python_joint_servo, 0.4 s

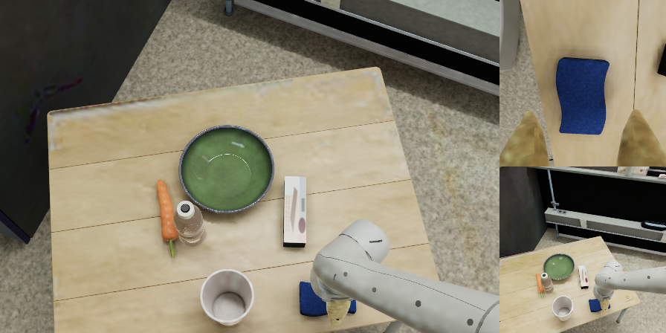R joints -13 38 49 108 -33 49 -48, 439 -107 59, 2 0 -100, 98 21 2, 107. Camera 150 13 1317, 39 5 -92, 14 -99 0
arm.servo_j([-0.235, 0.668, 0.853, 1.880, -0.570, 0.850, -0.842])
arm.gripper.move(0.107)

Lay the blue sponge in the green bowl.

arm.servo_j([-0.228, 0.678, 0.846, 1.879, -0.575, 0.851, -0.835])
arm.gripper.move(0.108)
